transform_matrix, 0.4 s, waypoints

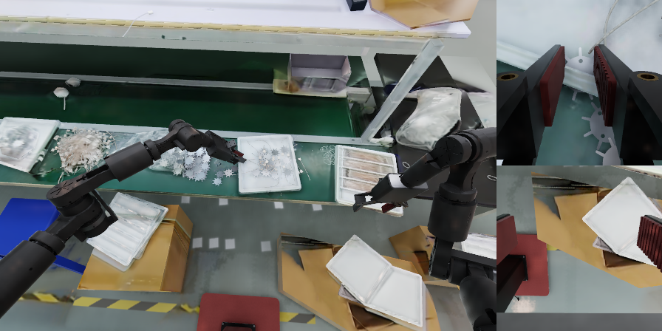R 441 -432 137, 0 0 -100, 2 -100 0, 86. L 685 17 32, 27 -49 -83, -90 -44 -2, 23. Camera 164 -44 862, 50 3 -86, 6 -100 0
right matrix: 1.000 0.022 0.005 0.441 0.022 -1.000 -0.003 -0.432 0.005 0.003 -1.000 0.137; gripper: 0.086
left matrix: 0.357 -0.896 0.266 0.685 -0.747 -0.444 -0.495 0.017 0.561 -0.022 -0.827 0.032; gripper: 0.023

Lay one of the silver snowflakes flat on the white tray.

right matrix: 1.000 0.023 0.006 0.441 0.023 -1.000 -0.003 -0.432 0.006 0.003 -1.000 0.137
left matrix: 0.351 -0.895 0.275 0.685 -0.747 -0.445 -0.494 0.015 0.565 -0.032 -0.825 0.064; gripper: 0.000
